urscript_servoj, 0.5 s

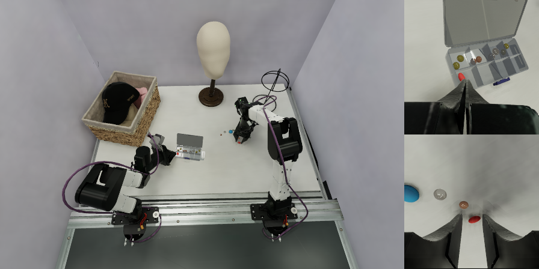R joints 14 118 86 -54 5 45, 366 -201 14, 9 -6 -99, -51 -86 0, 26. L joints -16 83 9 54 23 -15, 284 145 39, 73 -61 -32, -50 -78 37, 0. Camera -170 16 945, 53 -1 -85, -3 -100 0
servoj([0.2379, 2.0625, 1.5009, -0.9392, 0.0814, 0.7800]) # right
rq_move(185) # right
servoj([-0.2779, 1.4460, 0.1627, 0.9348, 0.4045, -0.2682]) # left
rq_move(255) # left

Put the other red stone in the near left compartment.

servoj([0.2419, 2.0578, 1.4895, -0.9336, 0.0771, 0.7925]) # right
rq_move(255) # right
servoj([-0.2740, 1.4561, 0.1577, 0.8865, 0.3997, -0.2685]) # left
